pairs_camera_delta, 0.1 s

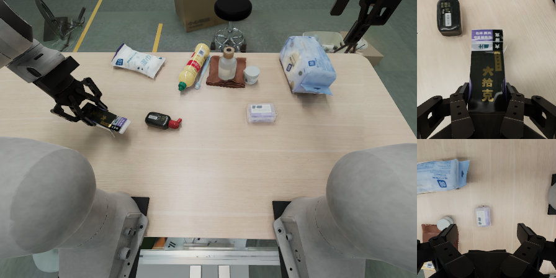R 255 -216 353, 0 48 88, -5 88 -48, 85. L -340 -73 567, 41 59 69, -39 80 -45, 48. Camera 521, -1 -48 -88

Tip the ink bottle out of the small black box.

L: position x=-15 y=+21 z=+4 rotation rx=-2.0 ry=+7.0 rz=-2.7 grip=-40
